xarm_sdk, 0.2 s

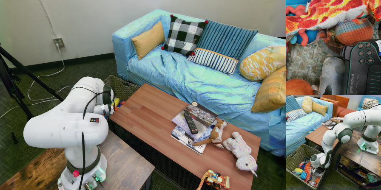R 366 411 -307, 1 1 -100, 34 -94 -1, 74. Camera -45 -342 903, 53 42 -74, 62 -78 0
arm.set_servo_cartesian([366.4, 411.4, -306.6, -179.5, -0.6, 19.6])
arm.set_gripper_position(734)

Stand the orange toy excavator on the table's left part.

arm.set_servo_cartesian([363.1, 408.4, -309.6, -179.7, -0.2, 19.9])
arm.set_gripper_position(747)
